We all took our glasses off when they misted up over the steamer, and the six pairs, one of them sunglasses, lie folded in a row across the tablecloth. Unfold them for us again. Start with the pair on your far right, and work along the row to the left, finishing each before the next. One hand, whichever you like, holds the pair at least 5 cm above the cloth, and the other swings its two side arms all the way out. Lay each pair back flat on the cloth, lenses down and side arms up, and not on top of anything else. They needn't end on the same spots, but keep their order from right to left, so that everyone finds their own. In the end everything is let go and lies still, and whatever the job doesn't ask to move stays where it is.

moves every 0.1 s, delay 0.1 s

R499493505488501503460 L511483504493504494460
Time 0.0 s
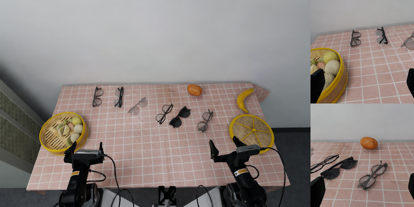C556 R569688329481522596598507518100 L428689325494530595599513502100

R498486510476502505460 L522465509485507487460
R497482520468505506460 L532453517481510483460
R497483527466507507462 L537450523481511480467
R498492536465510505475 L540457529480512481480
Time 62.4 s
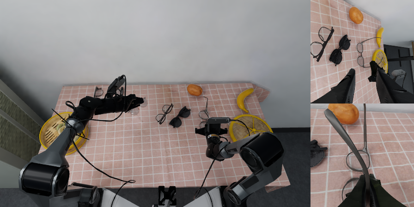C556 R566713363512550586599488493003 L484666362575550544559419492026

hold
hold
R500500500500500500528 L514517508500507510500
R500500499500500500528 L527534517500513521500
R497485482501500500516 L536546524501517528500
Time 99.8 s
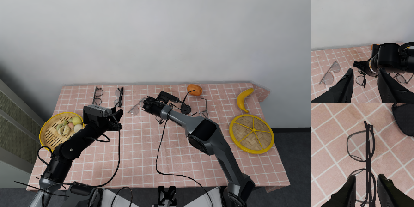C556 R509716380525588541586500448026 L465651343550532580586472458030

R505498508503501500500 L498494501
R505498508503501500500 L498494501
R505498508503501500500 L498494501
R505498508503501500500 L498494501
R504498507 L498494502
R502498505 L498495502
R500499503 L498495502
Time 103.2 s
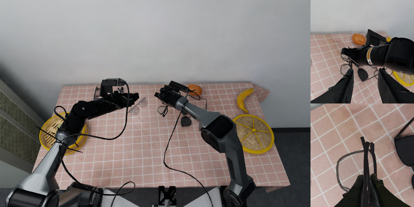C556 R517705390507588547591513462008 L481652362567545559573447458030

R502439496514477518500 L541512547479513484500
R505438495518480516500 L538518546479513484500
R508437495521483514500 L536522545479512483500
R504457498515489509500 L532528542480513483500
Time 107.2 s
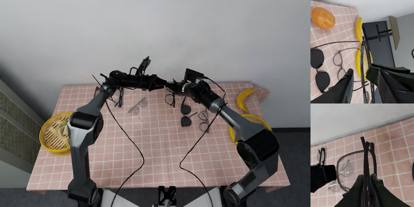C556 R521677388469572562591542497008 L510673392592536518539411475030

L510508503
L510508503
L509508502
L507508502
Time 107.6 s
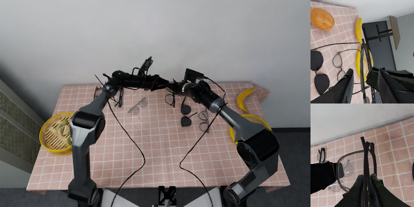C556 R521677388469572562591542497008 L513674392592536518539412475030

L505507501
L503506502498499501471
L503505501498499501471
L503505501498499501485
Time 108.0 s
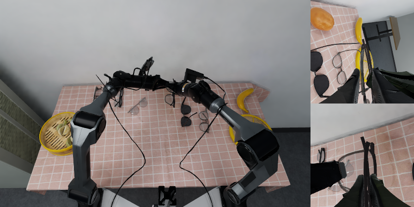C556 R521677388469572562591542497008 L513675393592536518539411475010

L503505500
L503505500
L503505500
L503505499
L503505499
L503505500
L503505499
L503505499
L503505499
L503505499
L503505499
L502505499
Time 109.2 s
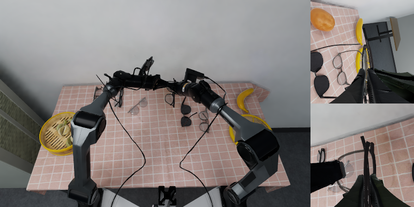C556 R521677389469572563591542497007 L513675393592536518539411476004

L502504499
L501504499
L501504499
L501504499
L501504499
L501504499
L501504499
L501503499
L501503499
L501502500
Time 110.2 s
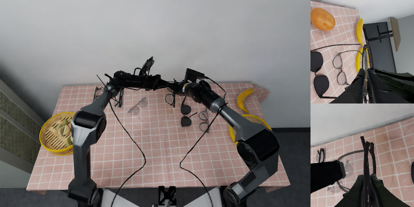C556 R522678389470572562591541497007 L514675393591536518540411477004

L501502500
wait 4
R511507501500500500510
R522515503500500500510
R520513503500499499506
R516509502 L497496501
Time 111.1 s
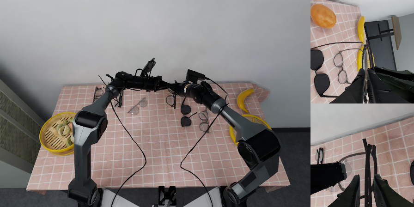C556 R523680389468571562591542498016 L515677392591537517540411477004

R510504501 L495494502
R510504500 L496494501
R510502500498499500500 L496494502508502501497
R511499500497498502500 L495494502515504503497
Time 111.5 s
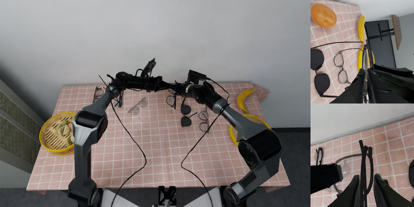C556 R524680389467571562591542500017 L515678392591537517541412477004

R511497500495496504500 L494493503521506504497
R511496500495495504500 L494493503524507505497
R511495499495494503500 L494492503525507505497
R509496498495493503500 L494491504525507505497
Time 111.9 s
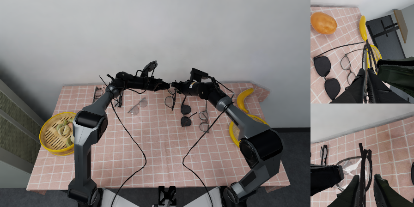C556 R525678389461571559588547502017 L515678393591539517542420458004

R507496497495492503500 L493490504525506505497
R507497497495492503500 L493489504525506505497
R505497497495492503500 L493489504525506505497
R502497497496491503500 L493490504524507506497
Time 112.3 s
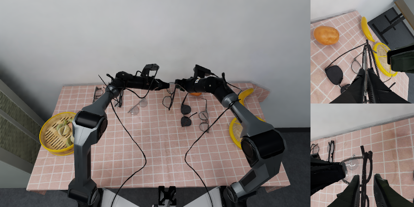C556 R527675389453570553585552507017 L515678393590540519542436436004

R498495496496491502489 L492491504524507506497
R495493496497492502489 L492490504524506506497
R495493496497492502500 L492489505525506505497
R496494495497492501500 L492488505525506505497
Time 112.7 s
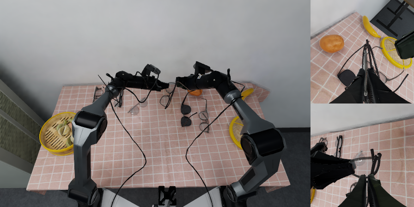C556 R525671389446569548582555514002 L514678394589541520539456419004

R501497496496491501500 L492490504524507506497
R504499496496490500500 L492491504523506506497
R507501497496490500500 L492491504523506506497
R507502497496490500500 L492490504524506506497
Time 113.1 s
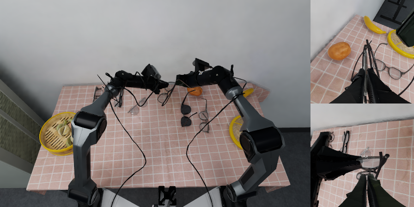C556 R524668389441568542580556521002 L513677394588542522533480408004

R507502497497490500500 L492490503524507506497
R507501496497490499500 L491491503524507506497
R506501495497490499500 L491492503523507506497
R506501495497490498500 L491493503523507507497
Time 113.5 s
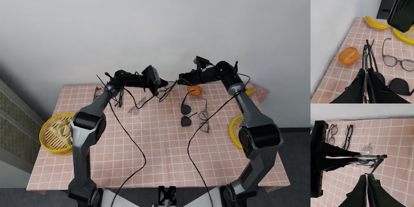C556 R526666389437569536578557528002 L513676395587542524524506403004

R505503495497493499500 L492493503516504505497
R505504496497495499500 L493493502509501502497
R504505497497497500500 L494493502504499500497
R504505498497498500500 L494493502
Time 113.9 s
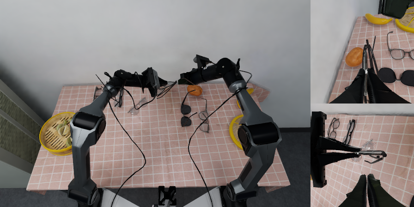C556 R526666388436570531576556532002 L512676395586543526517522404004

R525497494504507504530 L495493502493495498497
R546489490511515508530 L496494502485492496497
R557491489516520509517 L496492504477488493497
R556493491518522508500 L496489505474486491497
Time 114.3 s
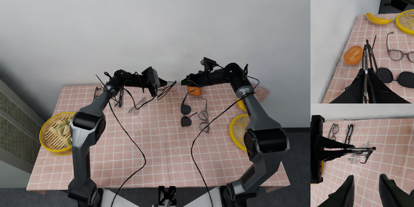C556 R534665386435564541576558528030 L512676395586544526523513403004

R538502490514518504500 L497487506472485488497
R522509489510514500500 L496487507471484486497
R501503497507510497500 L495484509471484485497
R485496504505508494500 L494481511471484483497
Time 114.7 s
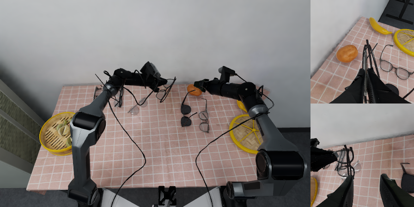C556 R546664383444553563579558522031 L512674397586543527538480409004

R471489510503505492500 L494479512471484482497
R466485513502504490500 L493478513471484481497
R464485513501503488500 L493477513472485480497
R464489512499503487500 L492476513472485480497
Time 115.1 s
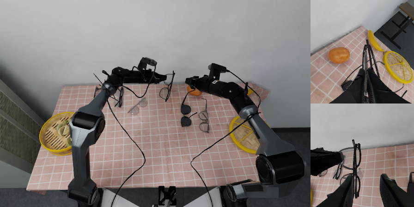C556 R535659386451554569584550521031 L511669400589536530545447429004

R466493507498502486500 L491475513472486479497
R468495502498501485500 L490474514473486479497
R483501500497501488500 L491480511482490485497
R497506500497502492500 L493486508491494491497
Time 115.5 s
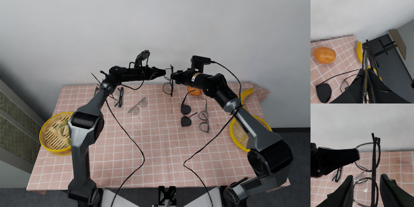C556 R521654387458558570590538522031 L510663403590527533540420456004

R506509501497502495500 L494491505498497496497
R507509502497502497500 L495492504500498497497
R507508502498501497500 L495492504
R506508502498501497500 L495493504
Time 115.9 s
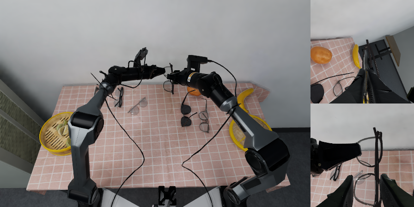C556 R520654387460560569591536521031 L509662403590525535538416462004

R506508502498501497500 L495493503
R506508502498501497500 L495494503
R506508502498501497500 L495494503
R506508502498501497500 L495494503
R506508502498501497500 L495494503
R505507501498501498500 L495494503
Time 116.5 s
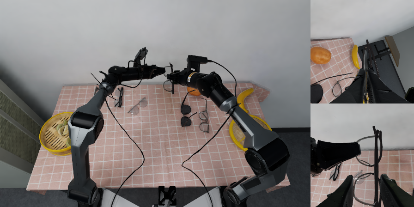C556 R520654387461561569591536521031 L509662404590524535538416462004

R504504501 L495495503
R503502501 L496496502
R503502501 L498497501
R503501501 L499497500
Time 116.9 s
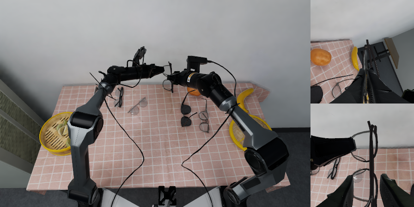C556 R520655387462562568592535520031 L508662404590523536537415462004

R503501501 L500497499
R503501501 L500497499
R503501501 L500497499
R502501501 L500497499
L500497499
L500497499
L500497499
L500498499
L500498499
R509511495490503502500 L507512489494504502497
R516521490480506505500 L515526478488508504497
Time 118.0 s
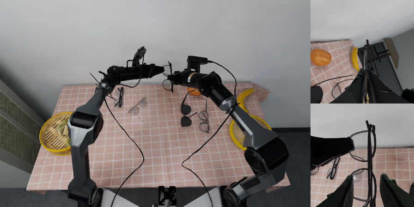C556 R521656387462563568592535519031 L508661405590523536537415462004

R520530486472507508500 L520538468483511506497
R519534482469507511500 L524546460480513508497
R510523486479504508500 L518537470485510506497
R502511491489501505500 L510525482490507504497
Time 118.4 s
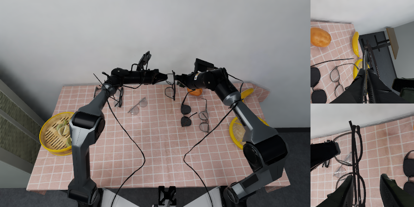C556 R529665384463577552590543499031 L513669397591532525538412472004

R497502496497499503500 L504514491495504502497
R496498498 L502509494497502501497
R497498498 L501508496498502501497
R498499499 L501508496498502501497
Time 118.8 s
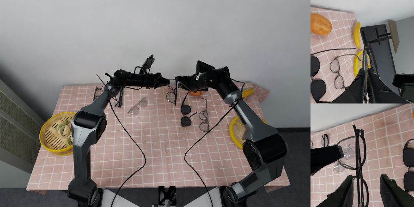C556 R529667382462579547589545496031 L515672394592534520539411475004

R498499499 L501507496498502501497
R497499499 L502507496498502501497
R497499499 L502507496498502501497
R497499498 L501507496498502501497
R497499499 L501507496498502501497
R497499499 L501507496498502501497
R497499498 L502507496498502501497
R497499498 L502507496498502501497
R497499499 L501507497
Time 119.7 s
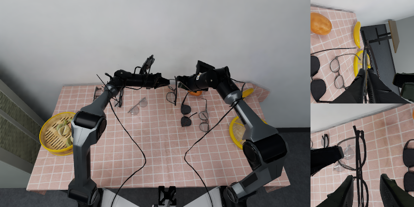C556 R529667382462579547589545496031 L515673394592534520539411475004

R497499499 L501506497
R497499498 L501506497
R497499499 L501506498
R497499499 L500506498
R497499498 L501506498
R497499499 L501505498
R497499498 L501505497
R497499498 L501505498
R497499499 L501505498
R497499499 L501505498
R491505505501499501500 L501505498
R485510512502499500500 L501505497
R482516517 L500504498
R481519518 L500502499
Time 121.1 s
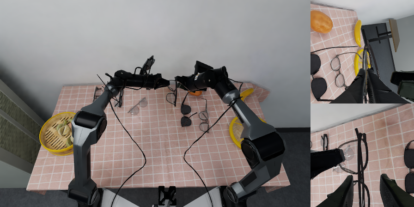C556 R528669384462580547589545496031 L515674394592535519539411475004

R486515515 L500502499
R489510511 L500502499
R492505508
R492504508503500501500
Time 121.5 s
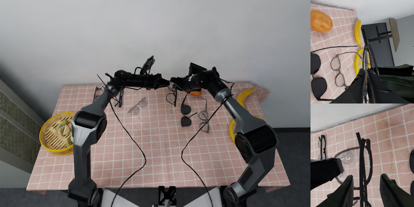C556 R524676388462580547590544496032 L515674394592535519539411475004

R499504506503500501486 L501502499
R505505503502500501486
R509506501501499500492
R509505500
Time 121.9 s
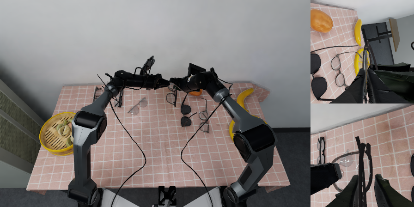C556 R524678390462579548590544497018 L515674393592535518539411476004

R511504500
R512503501 L499498500
R514504501 L498497500
R516505502 L498497501
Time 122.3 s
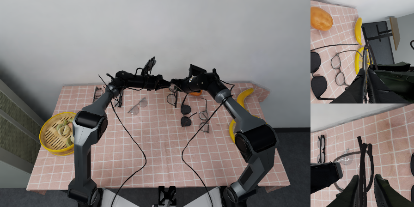C556 R524678389460579547589546499018 L516675393592536518539411476004

R516506502 L497498501
R515505503 L496497502
R514505503 L496497503
R514505503 L495497503
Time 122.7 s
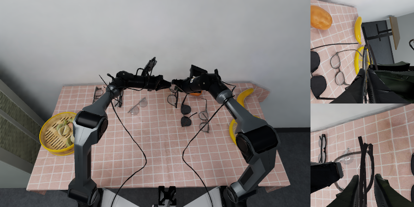C556 R525678389459578547588547499018 L516675392592536517539411476004

R514505504 L495497503
R514505504 L495496503
R514504504 L495496503
R514504504 L495497503
R514505504 L495496503
R514505504 L495497503
R514505504 L495496503
R514503503501501500500 L494496504508501502497
R514501503501499502500 L494496504515503503497
R513499503500497503500 L493495505521505505497
R513497503500497503500 L491494506523505505497
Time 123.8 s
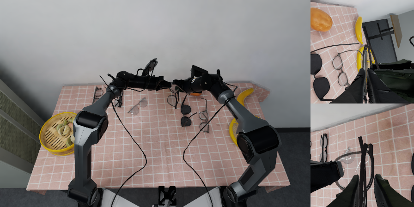C556 R526678389456577547587549501018 L517676392592536517540414468004

R512497502500496503500 L491493505524506505497
R512497502501496503500 L491492505524506505497
R512495502502495503500 L491491505524506505497
R512494502502495502500 L490490505524506505497
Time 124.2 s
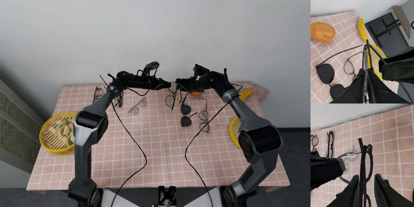C556 R527677389450574544584553505018 L516677393591538518542427446004

R507493501502496502500 L490489505522505505497
R503491500503497502500 L491488505521504504497
R499489500503497502488 L491487505520504504497
R495487499504497502488 L491487505519504503497
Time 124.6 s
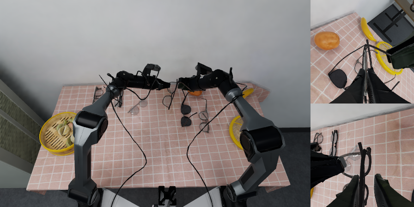C556 R528675389446572543582556510014 L516677393590540519541443429004

R494487499504497502500 L491487505519503503497
R494487499504496502500 L492487505518503503497
R494488499504497502500 L493488504513502502497
R496488498503496502500 L494490504514503503497
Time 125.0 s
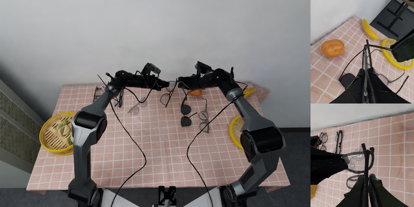C556 R527672389444570543581557514005 L514676394589540521538458417004

R497488498503495502507 L494491504518504504497
R498487497504493503500 L494491504522505505497
R498487498504493503500 L494491505524506506497
R499488498504493503500 L494493505524506507497
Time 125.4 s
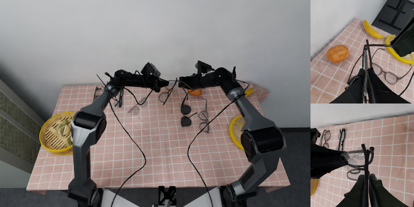C556 R527671388441569542580557519005 L514674394589540523534475409004

R499489498504493502500 L493494505523506507497
R499490499504493502500 L493495506523505507497
R499490500505493502500 L492495506523505507497
R500490499505493501500 L492496506525506508497
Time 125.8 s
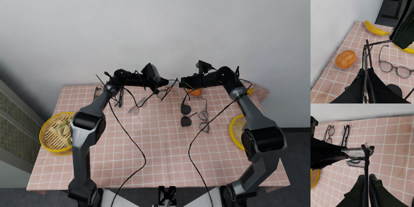C556 R528670387437568539578558526006 L513673395588540524528497404004

R501491498505492501500 L492498505526507509497
R502491500504495501500 L492501504519505508497
R502491501504497501500 L493503504512503506497
R502490502503499501500 L493504504507501504497
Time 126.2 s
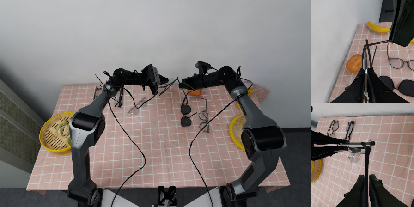C556 R527670386434567535575558532006 L513671395588539527521518404004

R502490503503499501500 L492505505505500504497
R502490503503500501500 L492505504504500504497
R502490503504500501500 L492505504504500503497
R502490503504500501500 L492505505504500503497
